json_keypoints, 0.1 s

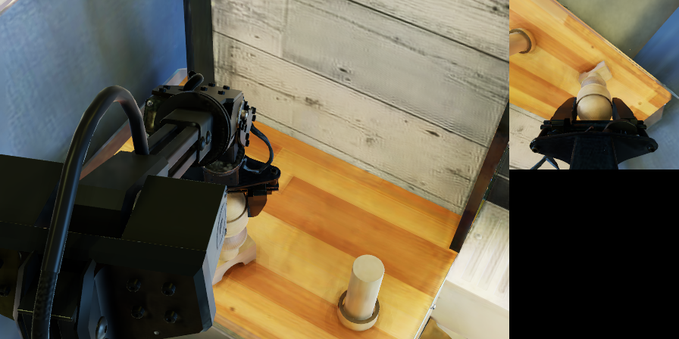R 294 134 115, 15 11 -98, -60 80 0, 48. Camera -15 -104 681, 50 33 -80, 55 -84 0
{"arm": {"points": [276.7, 120.9, 232.6, 314.6, 106.5, 114.7, 274.0, 160.7, 114.5]}}

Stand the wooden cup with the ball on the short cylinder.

{"arm": {"points": [273.8, 123.1, 230.3, 298.2, 125.8, 112.2, 283.6, 145.3, 112.1]}}
